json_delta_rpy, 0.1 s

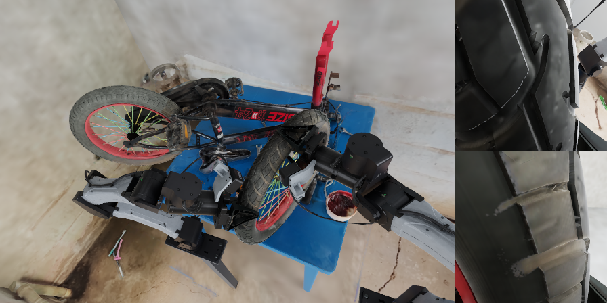R 222 56 472, 34 94 -3, 0 3 100, 67. L 74 103 387, 39 -80 -45, -76 -56 32, 58. Camera -149 -37 960, 50 35 -79, 36 -92 -18

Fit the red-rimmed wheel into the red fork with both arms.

{"right": {"grip": 0.27}, "left": {"position": {"x": -0.5, "y": -0.1, "z": -0.1}, "rotation": {"roll": -0.1, "pitch": -0.1, "yaw": 0.1}, "grip": 0.19}}
